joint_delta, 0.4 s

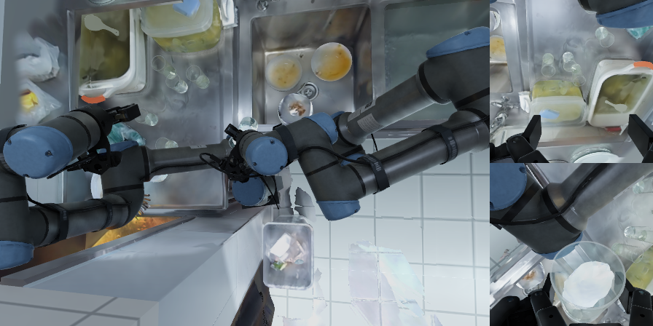R joints 14 -53 -116 -88 69 -34, 156 146 753, 30 31 -90, 65 62 43, 64. L joints 0 -142 58 2 -63 89, 253 413 955, 45 12 -88, 0 99 14, 88. Camera 13 -7 1575, 8 19 -98, -16 -97 -20

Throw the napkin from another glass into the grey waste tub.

R844580590177403761460
